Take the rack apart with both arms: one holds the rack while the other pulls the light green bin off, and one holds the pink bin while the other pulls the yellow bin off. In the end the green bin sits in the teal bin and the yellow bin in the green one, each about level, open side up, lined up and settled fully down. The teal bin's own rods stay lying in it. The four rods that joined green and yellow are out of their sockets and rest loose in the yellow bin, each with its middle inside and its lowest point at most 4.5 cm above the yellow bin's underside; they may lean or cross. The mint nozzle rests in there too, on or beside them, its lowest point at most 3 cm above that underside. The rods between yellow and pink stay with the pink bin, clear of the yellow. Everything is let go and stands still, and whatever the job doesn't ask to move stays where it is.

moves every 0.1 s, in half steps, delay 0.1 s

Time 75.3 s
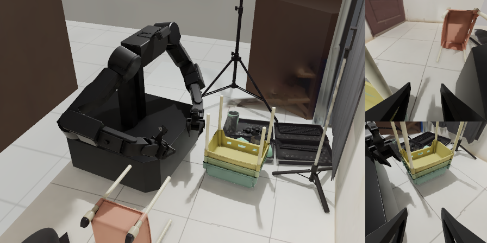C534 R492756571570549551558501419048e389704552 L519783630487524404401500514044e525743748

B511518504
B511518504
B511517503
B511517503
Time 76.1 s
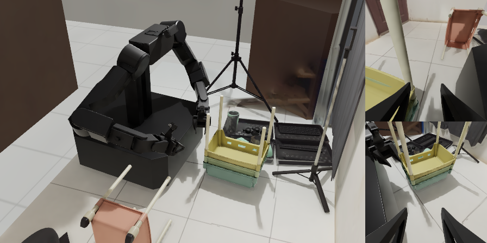C534 R502756578570549552560501420048e399704557 L528783637488524404401500512044e532743755

B503505501
hold
hold
hold
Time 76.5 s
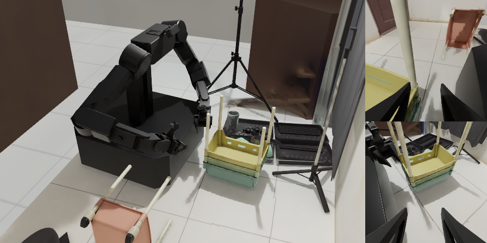C534 R504756579570549552560501420048e401704558 L529783638488524404401500512044e534743756

L513510490
L525518477
L538526463
L541526455
L524526447
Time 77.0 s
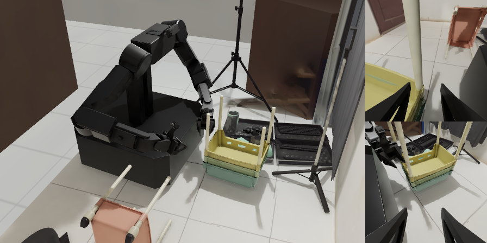C534 R504756579569549552560501420048e401704558 L534786634488524404401500512044e536744751

L509528443
L493526446498500501492
L492530455498500501492
L498544477503500501480
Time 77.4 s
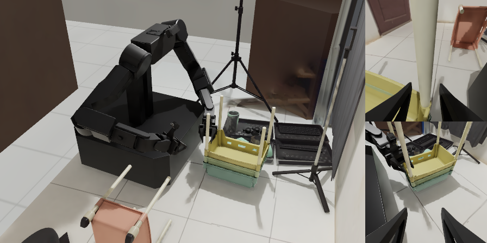C534 R504756579569549552560501420048e401704558 L535790624489523403401500512038e537747741

L503550492502500499484
L504534498502500499493
L500518500
L498504496
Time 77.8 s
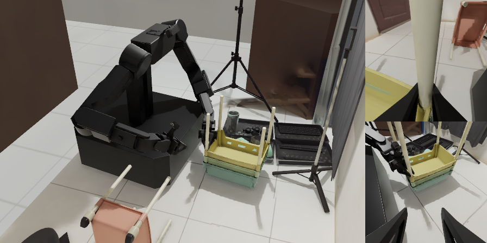C534 R504756579569549552560501420048e401704558 L536796622489523403401500511019e536749737

L498504496
L498504496502500499482
L498504496502500499482
L496504497500500500488
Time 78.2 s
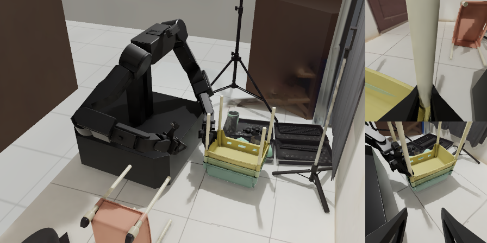C534 R504756579569549552560501420048e401704558 L536796622489523403401500511014e536749737

L496504497500500500488
L496504497500502500488
L497504499
L499504498
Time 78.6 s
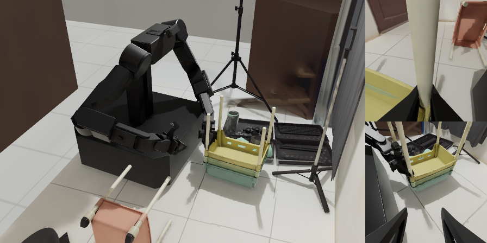C534 R504756579569549552560501420048e401704558 L536796622489523403401500511014e536749737

L499504503494500501490
L500506504487500501490
L501510506488498503490
L502516508491498504490
